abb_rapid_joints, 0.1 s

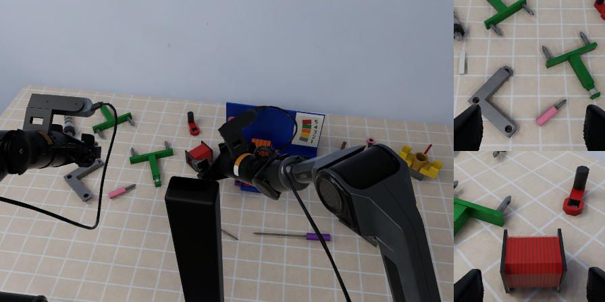R joints 38 129 -73 -23 -25 17, 427 80 56, 57 65 -50, 75 -66 0, 71. L joints 4 58 -36 -7 27 6, 288 297 203, 71 1 -70, 2 -100 0, 63. Camera -191 -49 766, 67 10 -74, 15 -99 0
T_ROB_R: MoveAbsJ [37.6,129.1,-72.7,-23.3,-24.6,17.5], vmax, fine, tool0;
T_ROB_R: g_MoveTo 70.6;
T_ROB_L: MoveAbsJ [4.3,57.8,-36.0,-6.6,27.3,5.6], vmax, fine, tool0;
T_ROB_L: g_MoveTo 63.1;

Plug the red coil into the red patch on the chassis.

T_ROB_R: MoveAbsJ [38.0,134.1,-78.3,-23.4,-23.6,17.8], vmax, fine, tool0;
T_ROB_R: g_MoveTo 69.6;
T_ROB_L: g_MoveTo 63.5;
